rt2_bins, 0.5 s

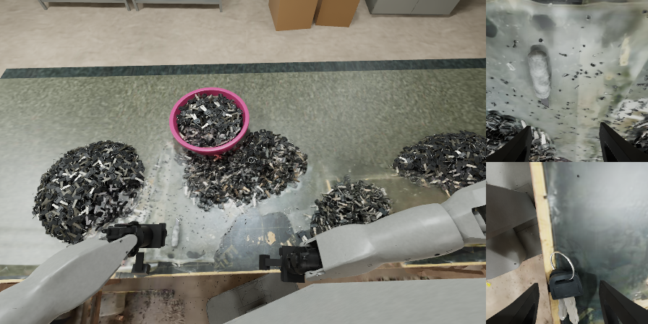R 185 -122 19, 6 12 -99, 92 -39 0, 50. L 417 241 101, 21 -13 -97, 36 93 -5, 57. Base. Head -20 63. Camera 179 33 897, 43 -16 -89, -35 -94 0

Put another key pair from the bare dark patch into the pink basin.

0 127 129 126 129 129 128 220 128 128 128 128 128 128 92 128 128 128 128 128
